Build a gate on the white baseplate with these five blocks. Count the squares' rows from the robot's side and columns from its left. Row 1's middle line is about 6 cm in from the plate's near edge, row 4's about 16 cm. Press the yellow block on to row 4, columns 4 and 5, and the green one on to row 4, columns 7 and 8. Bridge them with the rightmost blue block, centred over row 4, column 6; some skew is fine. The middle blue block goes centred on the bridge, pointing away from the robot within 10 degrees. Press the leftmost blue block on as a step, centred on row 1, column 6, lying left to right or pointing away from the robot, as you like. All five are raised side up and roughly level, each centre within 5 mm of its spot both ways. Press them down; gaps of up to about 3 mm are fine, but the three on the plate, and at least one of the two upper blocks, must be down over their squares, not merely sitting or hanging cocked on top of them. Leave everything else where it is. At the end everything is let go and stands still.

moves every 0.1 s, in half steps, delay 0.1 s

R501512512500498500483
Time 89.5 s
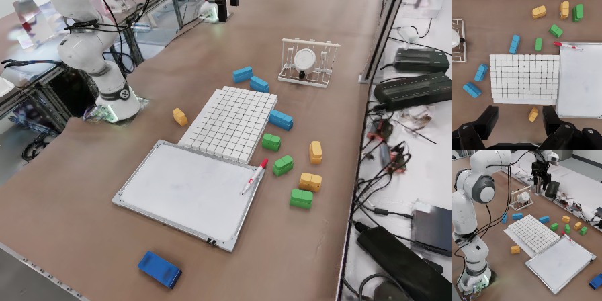C549 R500572434497600506461504408064e393521470

R501522521500496500483
R505556554498488499486
R508584580498482499494
R503620615497474496500
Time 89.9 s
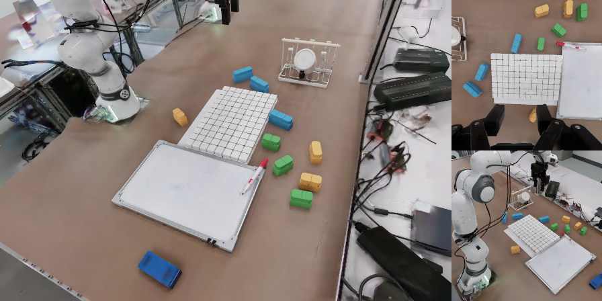C549 R503578440496600506465504406047e393521471

R497640637497466496500
R489654649496458496500
R486658651496454496500
R483658648494450495500
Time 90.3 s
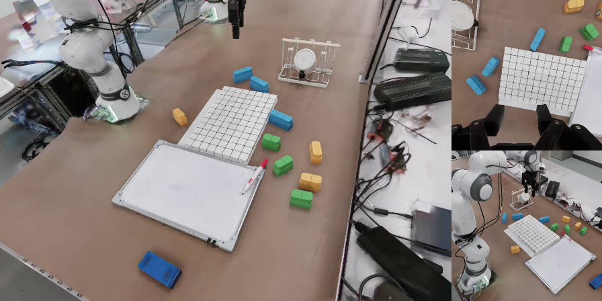C549 R506601462495600505483504402047e391520475

R485656644494448495500
R487654641493448492500
R494654640495448493500
R499654638495452493500
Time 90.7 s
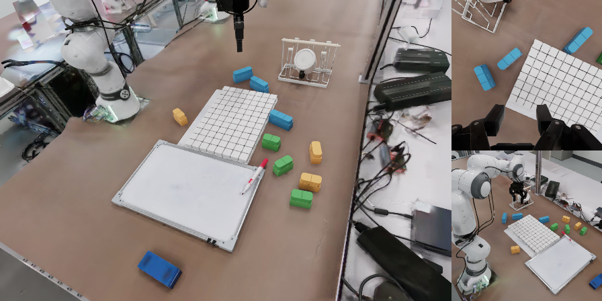C549 R505624487497600503508503400047e393521479

R506654637496456494500
R511644628496460494500
R514634621497464496500
R514616598497470496500
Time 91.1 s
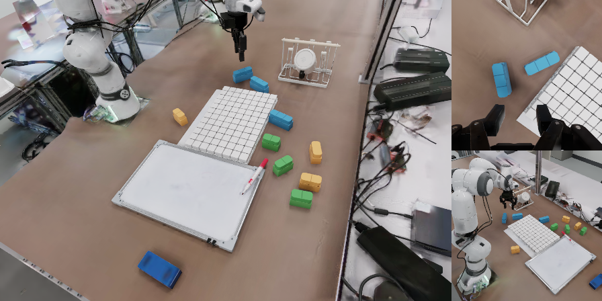C549 R505647508498600501529502404047e401524483

R516602581497476496500
R517580555497484496500
R518562540497490496500
R518540522
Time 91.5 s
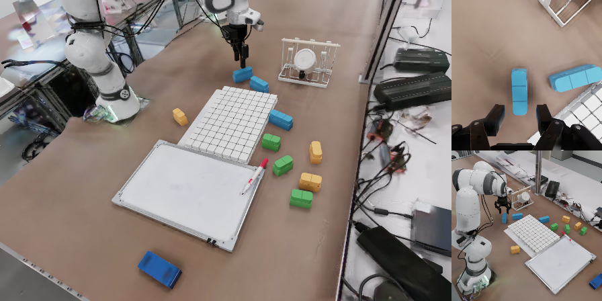C549 R505662519498600501540501408047e410529485

R519526512
R516512503
R515504501
R515498501
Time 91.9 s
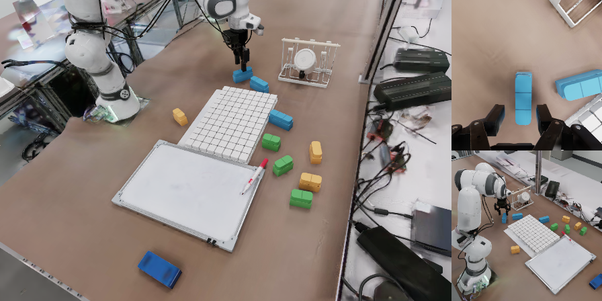C549 R506665520498600501541501409047e413531485

R513496500
R513498500
R512498499
R512498499
R512498499
R512498499
R512498499
R511500501
R506500501
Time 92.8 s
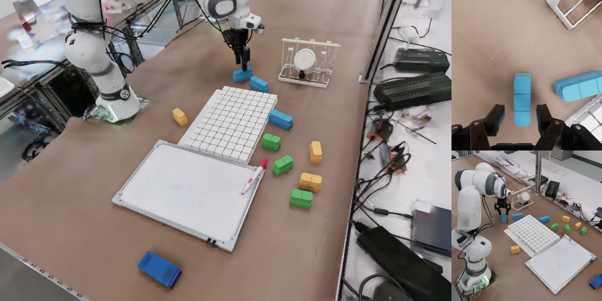C549 R507665520499600500540500408047e413531486

R504502502
hold
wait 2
R503516499
R504530497
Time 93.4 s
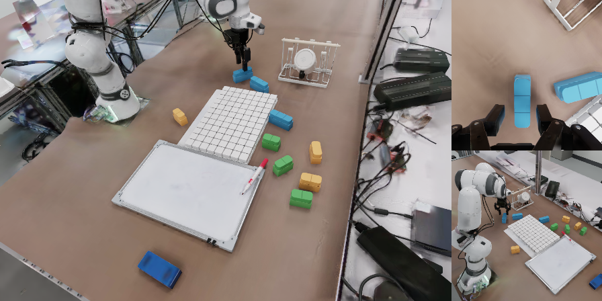C549 R507665521500600500540500408047e414531486

R504538497
R501532498
R501528498
R500522500
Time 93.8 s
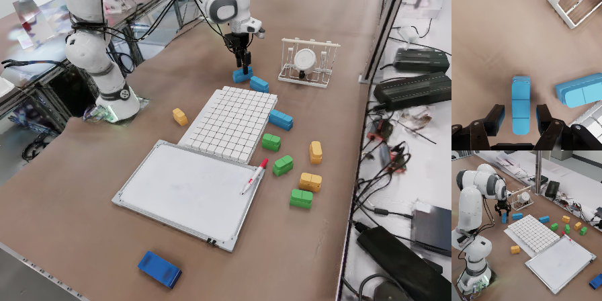C549 R508670520499600500540500408047e416533486

R500518500
R500518500
R501518498
R501520498
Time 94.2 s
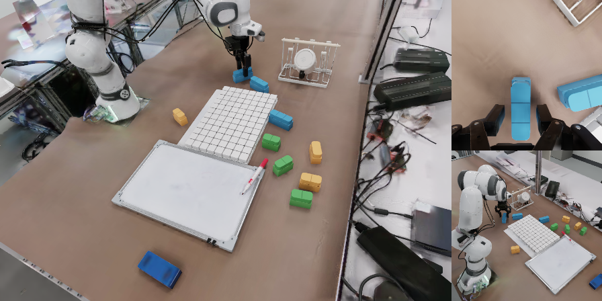C549 R508673520499600500540500408047e418534486

R501516498
R501510498
R501504498
hold
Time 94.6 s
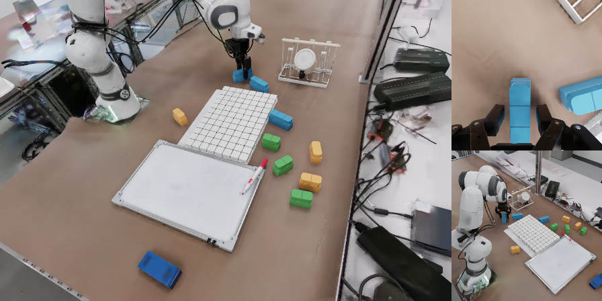C549 R508675520499600500540500408047e419535486

hold
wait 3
R500500500500502500460
R500498500500502500460
R499498502500502500460
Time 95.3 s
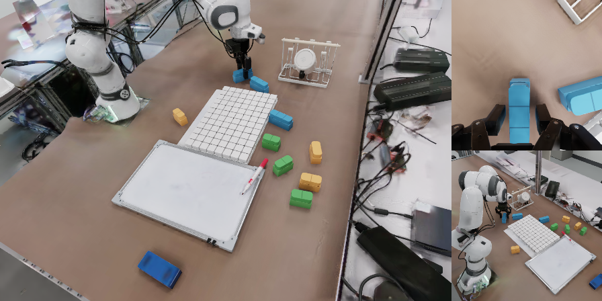C549 R508675520500600500539500408037e419535486

R497496501500500500463
R497482501500500500469
R498468499500500500470
R498434499500500500470
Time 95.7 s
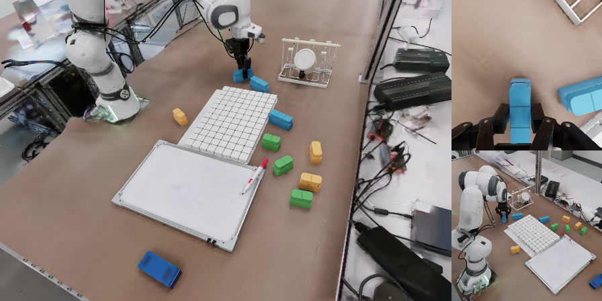C549 R509675521500600500539500408030e418534486

R492402498
R479396488501496503490
R468404480502494505490
R446434451502484505490
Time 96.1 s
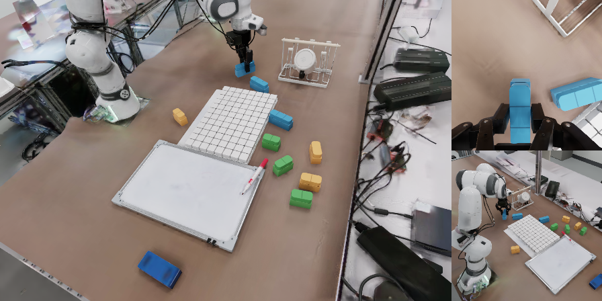C549 R511663520503600499539498408030e414531486

R426464424503476508490
R404484388503464508490
R387492367503456508490
R381490357502448505490
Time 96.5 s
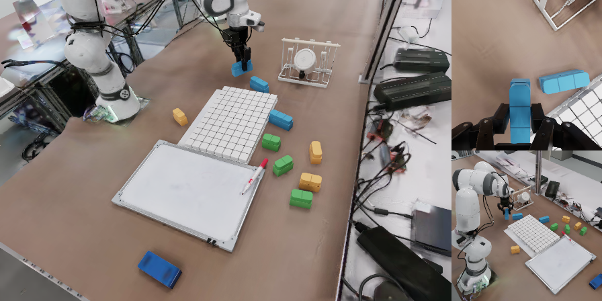C549 R504660506500600499552499414030e406526483

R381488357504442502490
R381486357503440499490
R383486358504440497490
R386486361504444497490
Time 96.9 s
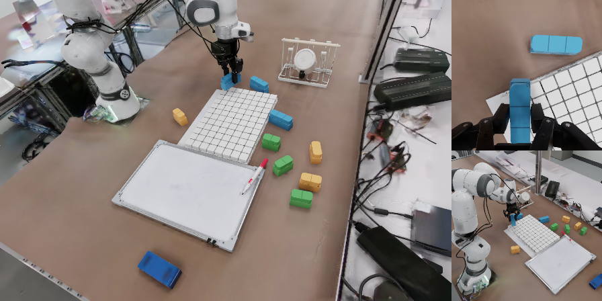C549 R491660484499600498574500432030e395522479

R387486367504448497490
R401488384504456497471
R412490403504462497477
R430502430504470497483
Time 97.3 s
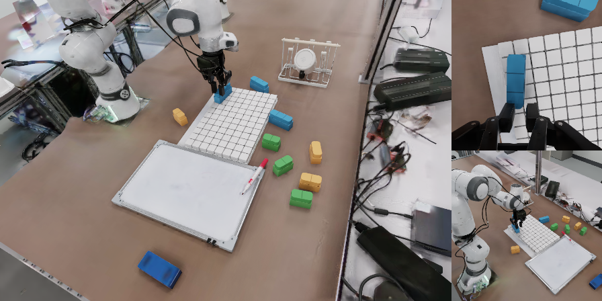C549 R478659463498600498587501450011e386519477

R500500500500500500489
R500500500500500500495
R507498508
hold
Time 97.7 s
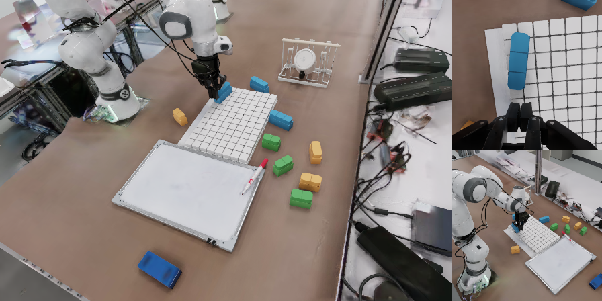C549 R477659461499600498588500453000e384518477

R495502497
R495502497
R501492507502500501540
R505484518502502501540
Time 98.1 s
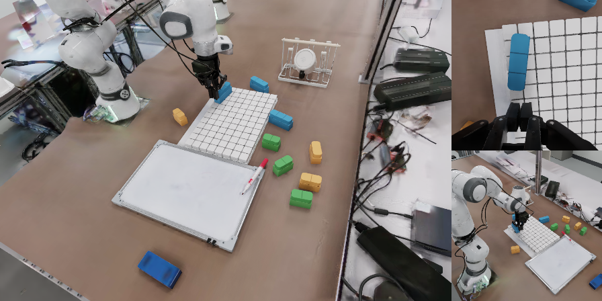C549 R477659461499600498588500453002e384518477

R517484546502508501540
R528486574502512501537
R530490588504514502530
R527496589505514503523
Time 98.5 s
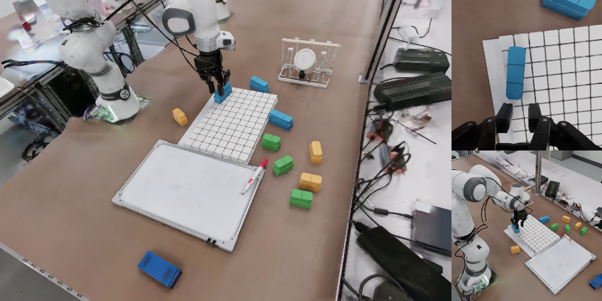C549 R481657466501600498586498450027e384518478

R518500567504512504517
R512502548506510505510
R504504529505508507500
R497502516504506506500
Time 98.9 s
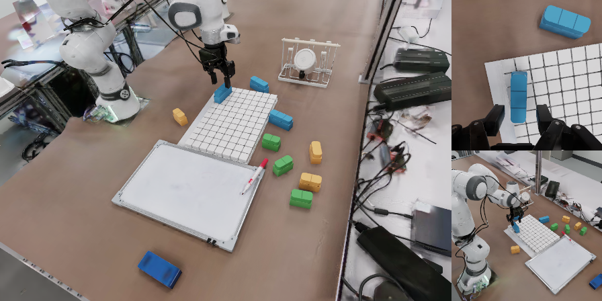C549 R485657476502600498583497445048e386519479

R492502512504504506500
R490500511504502506500
R490500511504500506500
R490500511504500506500
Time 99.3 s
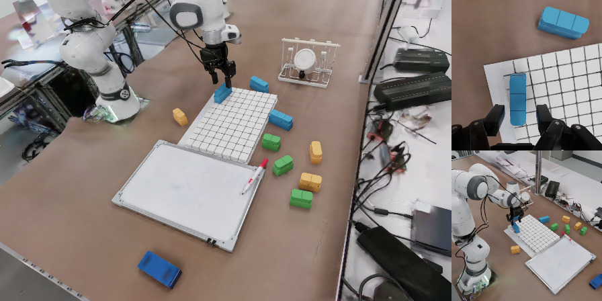C549 R485657476502600498583498444048e387519479

R490500511504500506500
R490500511504500506500
R490500511504500506500
R493500510504500504500
R495500506
hold
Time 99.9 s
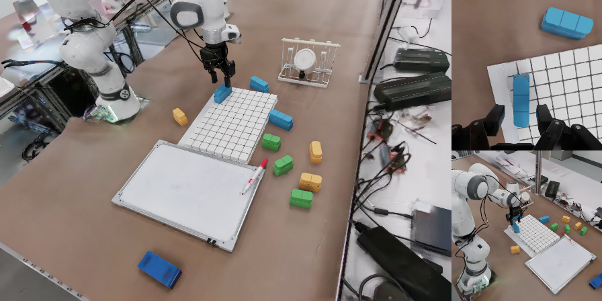C549 R484657478500600500583500443048e387519479

hold
hold
hold
R499500497
R500500496
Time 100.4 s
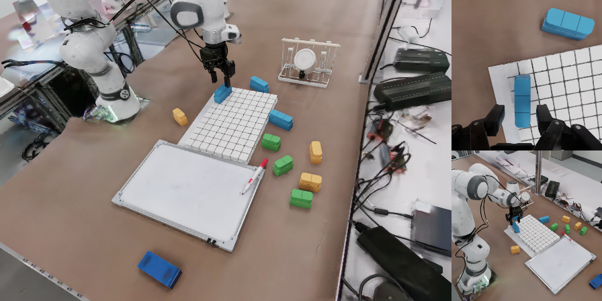C549 R484657478499600500583501444048e387519479

hold
hold
hold
R499508497
R499516497
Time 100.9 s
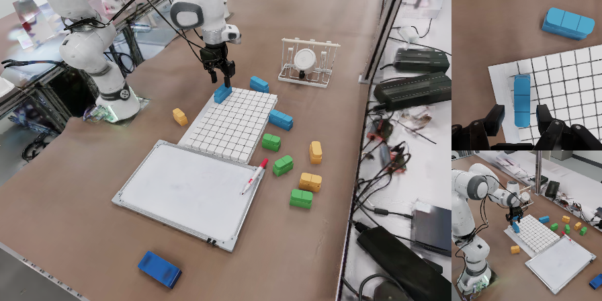C549 R484657477499600500583501444048e388519479

R498530499
R500536500
R504538500
R508536497
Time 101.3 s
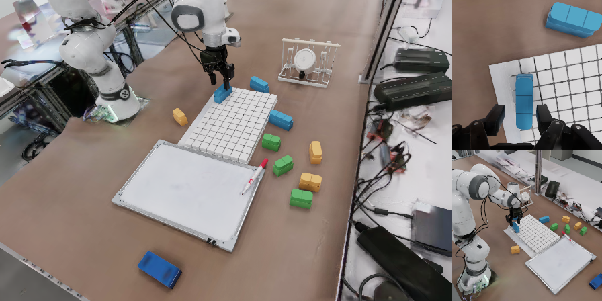C549 R483661478497600501583503444048e390520478

R509530495
R509528495496500494500
R509524495496500494500
R508524493496500494500
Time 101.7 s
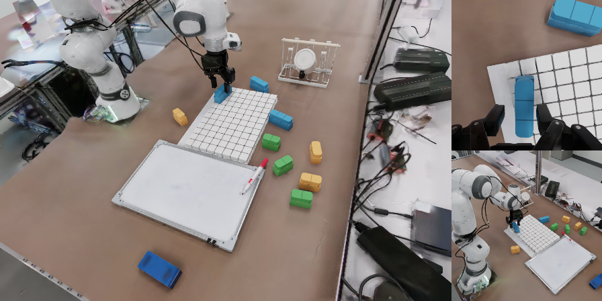C549 R483665478497600502583504444048e393521477

R508524493496500494500
R508518493496500494500
R506514492496500494500
R506508492495500493500
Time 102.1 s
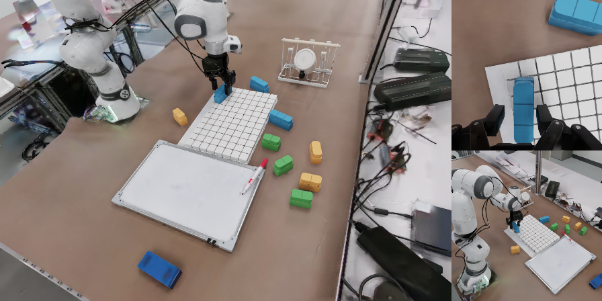C549 R483667478497600502583504444048e395521477

R506506492495500493500
R506504492495500493500
R505504494496500494500
R505504494496500494500
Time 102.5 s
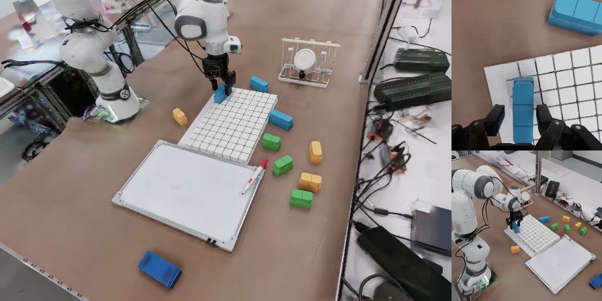C549 R483667478497600502583504444048e395521477

R505504494496500496500
R505504494496500496500
R505504494496500496500
R505504494496500494500
R505504494496500494500
R504504493496502496500
R501504494496502496500
R501504494496502496500
